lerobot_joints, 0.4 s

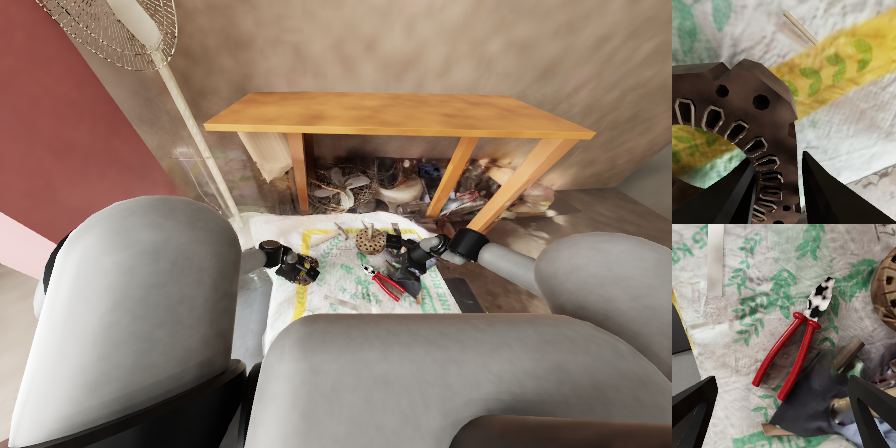R joints -1 68 -25 -138 1 45 -49, 399 -153 165, 11 40 -91, 97 -26 0, 89. L joints -22 50 -53 -96 -42 10 -63, 422 218 41, -4 2 -100, -90 42 4, 30. Torso joints 333. Base. Camera 63 60 717, 69 -1 -72, 0 -100 1
{"right_j1.pos": -0.7, "right_j2.pos": 67.8, "right_j3.pos": -24.7, "right_j4.pos": -137.9, "right_j5.pos": 1.4, "right_j6.pos": 45.3, "right_j7.pos": -48.6, "right_grip.pos": 99, "left_j1.pos": -21.7, "left_j2.pos": 49.7, "left_j3.pos": -52.7, "left_j4.pos": -95.7, "left_j5.pos": -42.3, "left_j6.pos": 9.9, "left_j7.pos": -63.2, "left_grip.pos": 33, "t1.pos": 333.4, "forward.pos": 0.0, "left.pos": 0.0, "turn_left.pos": 0.0}

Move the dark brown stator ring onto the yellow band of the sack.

{"right_j1.pos": -0.7, "right_j2.pos": 67.8, "right_j3.pos": -24.7, "right_j4.pos": -137.9, "right_j5.pos": 1.4, "right_j6.pos": 45.3, "right_j7.pos": -48.6, "right_grip.pos": 99, "left_j1.pos": -20.1, "left_j2.pos": 49.0, "left_j3.pos": -51.6, "left_j4.pos": -92.1, "left_j5.pos": -42.7, "left_j6.pos": 7.8, "left_j7.pos": -61.0, "left_grip.pos": 0, "t1.pos": 333.4, "forward.pos": -0.2, "left.pos": 0.0, "turn_left.pos": 0.0}
